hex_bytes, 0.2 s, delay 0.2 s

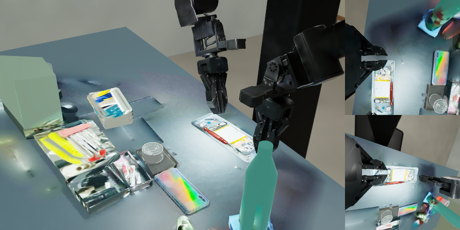R 146 686 1101, 13 85 -51, -77 -24 -60, 16. L 251 697 909, -11 99 -9, -62 0 78, 16. Camera 733, 0 54 84, 100 -1 0

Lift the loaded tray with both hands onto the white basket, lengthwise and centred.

7C97AB7E77E08387FADA77FF82380A800800800DA1
